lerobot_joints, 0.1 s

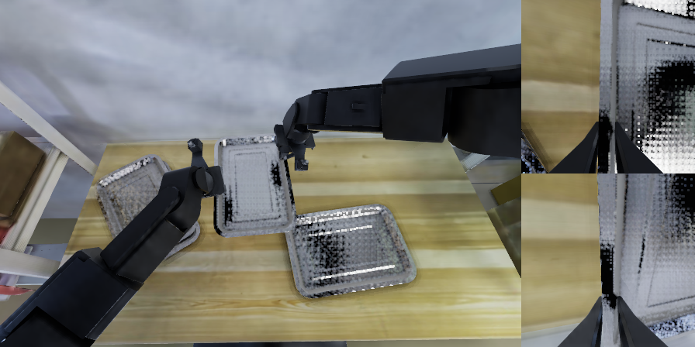R joints -67 13 108 -61 57 31 -40, 598 -41 92, -2 25 -97, -8 97 25, 15. L joints 10 -21 -36 98 40 41 -56, 509 145 92, 44 -19 -88, 8 -96 25, 15. Torso joints 20. Base. Camera 221 24 647, 50 1 -87, -1 -100 -1
{"right_j1.pos": -66.9, "right_j2.pos": 12.8, "right_j3.pos": 108.2, "right_j4.pos": -61.3, "right_j5.pos": 56.6, "right_j6.pos": 31.2, "right_j7.pos": -39.7, "right_grip.pos": 15, "left_j1.pos": 9.7, "left_j2.pos": -21.3, "left_j3.pos": -36.3, "left_j4.pos": 97.8, "left_j5.pos": 39.9, "left_j6.pos": 40.6, "left_j7.pos": -55.8, "left_grip.pos": 15, "t1.pos": 20.0, "forward.pos": 0.0, "left.pos": 0.0, "turn_left.pos": 0.0}

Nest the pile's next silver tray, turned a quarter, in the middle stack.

{"right_j1.pos": -66.9, "right_j2.pos": 12.8, "right_j3.pos": 108.2, "right_j4.pos": -61.3, "right_j5.pos": 56.6, "right_j6.pos": 31.2, "right_j7.pos": -39.7, "right_grip.pos": 0, "left_j1.pos": 9.7, "left_j2.pos": -21.3, "left_j3.pos": -36.3, "left_j4.pos": 97.8, "left_j5.pos": 39.9, "left_j6.pos": 40.6, "left_j7.pos": -55.8, "left_grip.pos": 0, "t1.pos": 20.0, "forward.pos": -2.5, "left.pos": -1.6, "turn_left.pos": -1.1}
